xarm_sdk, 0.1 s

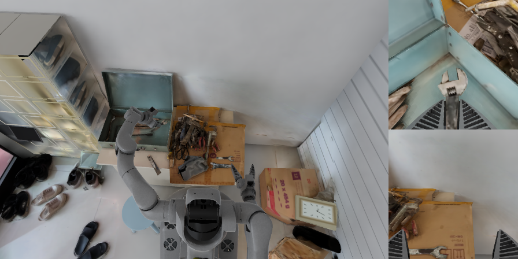R 346 -259 175, 94 0 -34, 0 -100 -1, 119. L 713 314 75, 36 -35 -87, -69 -72 0, 17. Camera -188 28 1411, 54 1 -84, 3 -100 0
right.set_servo_cartesian([345.6, -259.0, 175.0, -177.6, -70.3, -2.5])
right.set_gripper_position(841)
left.set_servo_cartesian([712.6, 314.1, 75.1, 179.8, -29.9, -43.6])
left.set_gripper_position(120)

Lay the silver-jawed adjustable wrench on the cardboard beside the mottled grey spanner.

left.set_servo_cartesian([711.3, 311.5, 115.0, 179.8, -29.8, -44.0])
left.set_gripper_position(20)
